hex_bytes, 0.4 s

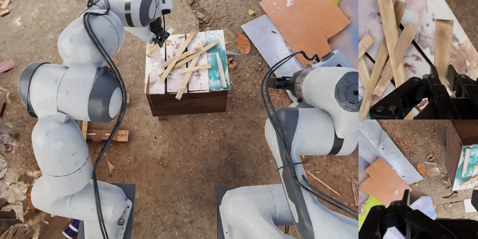R 313 763 369, 3 88 48, -100 0 5, 88. L -88 1003 662, 13 99 -8, -79 16 59, 20. Camera 1402, 0 95 32, 100 1 0

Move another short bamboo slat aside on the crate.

8008008008008008000137FC8289767FD7F7815FFF
